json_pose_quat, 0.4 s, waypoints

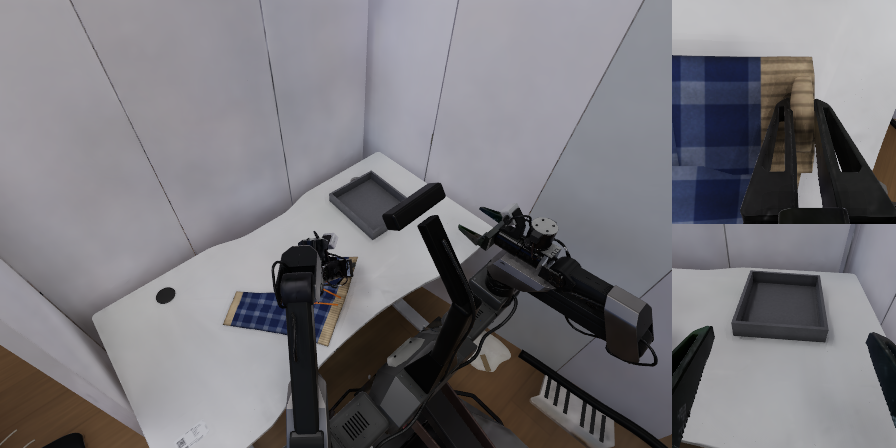R 129 -327 247, 100 3 -8, 3 -100 0, 92. L 321 -52 73, 9 -82 -56, -76 -42 49, 12. Camera -181 390 1019, 52 -41 -75, -63 -78 -2
{"right": {"position": [0.129, -0.327, 0.247], "rotation": [0.009, -0.734, -0.013, -0.679], "gripper": 0.092}, "left": {"position": [0.321, -0.052, 0.073], "rotation": [0.404, 0.810, -0.354, 0.234], "gripper": 0.012}}

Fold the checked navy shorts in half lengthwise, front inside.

{"left": {"position": [0.313, -0.071, 0.054], "rotation": [0.374, 0.819, -0.375, 0.219], "gripper": 0.000}}
